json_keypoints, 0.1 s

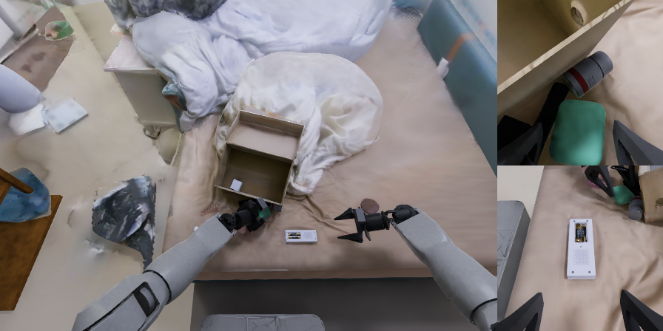R 445 -272 107, 0 84 -54, 100 0 1, 64. L 539 0 27, 46 -67 -59, -85 -51 -8, 58. Base. Camera 161 61 976, 54 -1 -84, 0 -100 0
{"right": {"points": [445.0, -373.5, 171.7, 403.5, -272.3, 107.1, 487.3, -272.1, 107.9]}, "left": {"points": [484.0, 79.7, 97.3, 505.3, -20.4, 23.4, 572.3, 20.0, 29.7]}, "base": [0.0, 0.0, 0.000]}

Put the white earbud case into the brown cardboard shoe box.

{"right": {"points": [445.0, -373.5, 171.7, 402.8, -272.3, 107.1, 488.0, -272.1, 107.9]}, "left": {"points": [480.3, 76.5, 97.8, 500.3, -22.9, 22.2, 568.4, 18.4, 28.2]}, "base": [0.0, 0.0, -0.001]}
